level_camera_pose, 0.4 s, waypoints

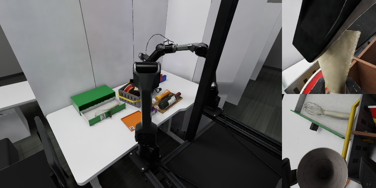R -13 415 898, -68 65 -34, 23 63 74, 65. L -17 452 865, -25 34 91, 95 24 18, 18. Camera 662, 0 54 84, 100 0 0
R497604475432565466523563574065 L496613466475534591595524518018

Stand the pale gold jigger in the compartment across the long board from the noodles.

R496603475431564467523563574064 L496613466475534591595524518000
